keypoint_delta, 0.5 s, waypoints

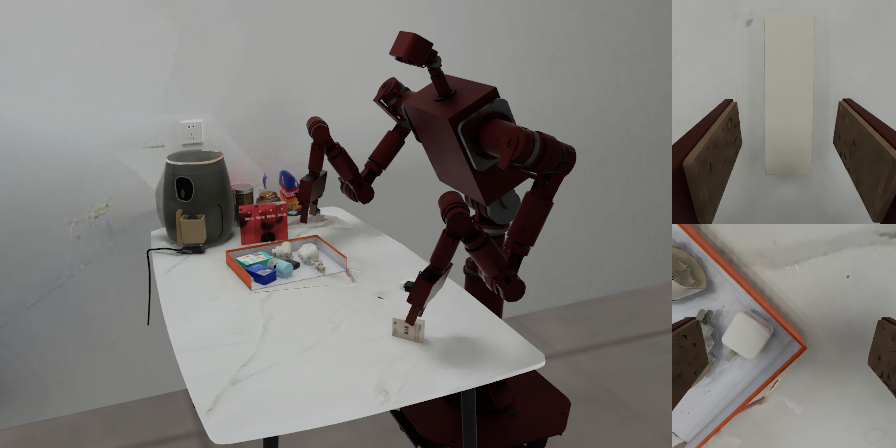R -91 721 2058, -15 99 5, 32 0 95, 74. L 195 773 1458, -30 94 16, 47 0 88, 43. Camera 841, 0 34 94, 100 0 0

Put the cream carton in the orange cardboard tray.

R500500500 L500533501500501495504501503
